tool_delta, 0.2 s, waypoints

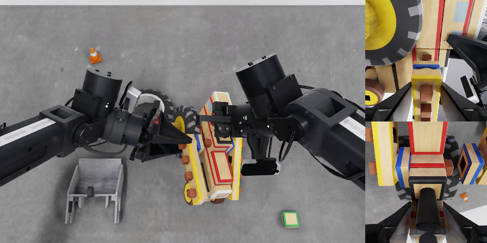R 79 536 322, -38 82 44, -93 -34 -17, 31. L 6 544 274, 94 33 -11, 34 -94 8, 31. Camera 716, 1 86 51, 100 -1 0

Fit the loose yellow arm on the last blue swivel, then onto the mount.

R500500500500500500469 L503504500499501503469
